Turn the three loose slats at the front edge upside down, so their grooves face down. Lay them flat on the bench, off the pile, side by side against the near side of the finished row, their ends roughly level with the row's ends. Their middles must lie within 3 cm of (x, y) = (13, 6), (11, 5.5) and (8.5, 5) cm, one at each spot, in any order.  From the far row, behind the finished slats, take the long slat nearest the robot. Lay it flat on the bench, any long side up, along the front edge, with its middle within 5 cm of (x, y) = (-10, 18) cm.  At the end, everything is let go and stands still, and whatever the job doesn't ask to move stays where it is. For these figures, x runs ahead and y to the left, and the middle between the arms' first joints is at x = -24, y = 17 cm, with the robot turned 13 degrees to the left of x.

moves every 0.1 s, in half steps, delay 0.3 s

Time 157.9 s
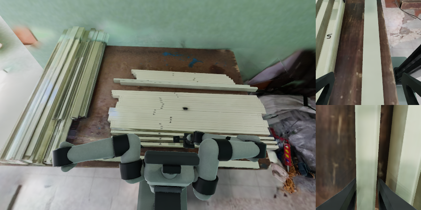C558 R548793347484599500502501600026e611691309 L477774325581559495494500400090e408672295

R506440496504500500500
R512442497516502497519
R530468499524504495519
R532490490530506495531
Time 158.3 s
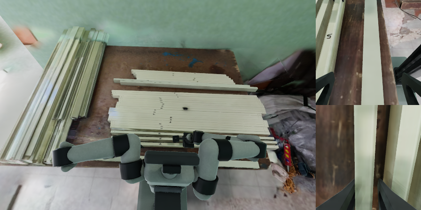C558 R546789348482598501501499600026e611690308 L477774325581559495494500400090e408672295

R532496494532506496521
R524514497532504498524e501494486
R520528503530502497514e498508498
R523534513532502494521
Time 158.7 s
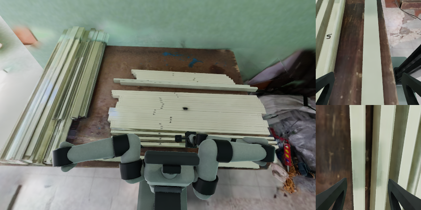C558 R551782349485597520504480598056e613683302 L477774325581559495494500400090e408672295

R509532522534498498514
R508530510516500499508
R505518516
R497502528
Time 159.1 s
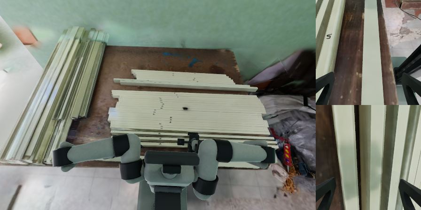C558 R556785352488589543505457590083e614684301 L477774325581559495494500400090e408672295

R501504526
R503504526
R503504530
R504502532
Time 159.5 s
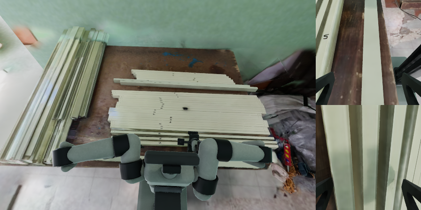C558 R556788356488587547505453588087e613688302 L477774325581559495494500400090e408672295

R504502532
R506502534
R506500534
R506500534
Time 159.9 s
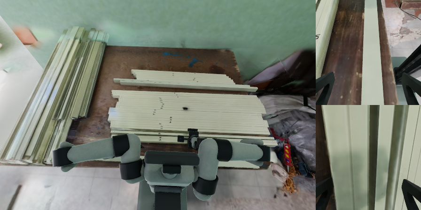C558 R557789361488588546505454589087e613689304 L477774325581559495494500400090e408672295

R504500536
R503498528
R505498516
R505480486500500500500
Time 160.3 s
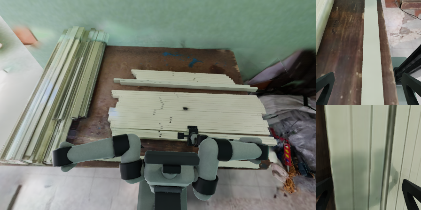C558 R557789366488588545505455589088e612690306 L477774325581559495494500400090e408672295

R506460464
R510424461494500500500
R526412465490500498500
R533394478490500498500
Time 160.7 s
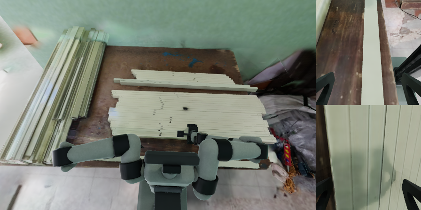C558 R556787368487588546504454589088e612688306 L477774325581559495494500400090e408672295

R533388482488502499500
R531390477486502499500
R531386481488502499500
R523432489494504500500
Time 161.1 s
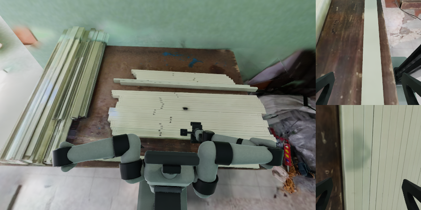C558 R558771363486590542503458591088e614673297 L477774325581559495494500400090e408672295

R512476497
R502508492
R500510492
R500508492
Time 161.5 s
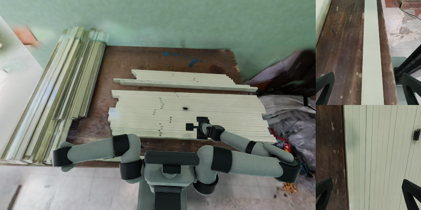C558 R564750360488593536504465593088e612658281 L477774325581559495494500400090e408672295

R500508492
R500508492
R500508492
R500508492
R500506496
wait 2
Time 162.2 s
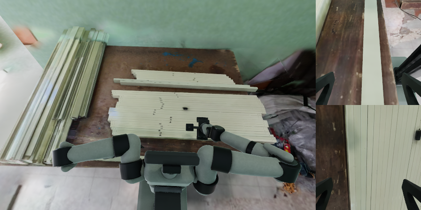C558 R564750359487593535505465594088e612658281 L477774325581559495494500400090e408672295

hold
hold
hold
hold
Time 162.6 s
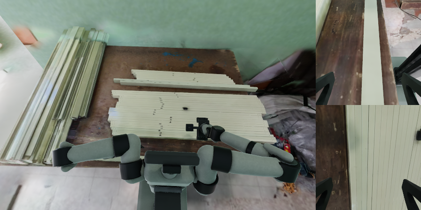C558 R564751359487593535505466594088e612658281 L477774325581559495494500400090e408672295

hold
hold
hold
hold
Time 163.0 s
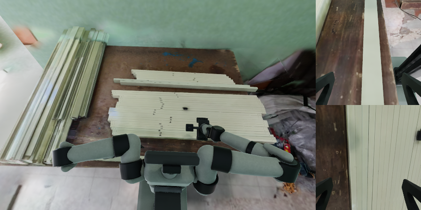C558 R564751359487593535505466594088e612658281 L477774325581559495494500400090e408672295

hold
hold
hold
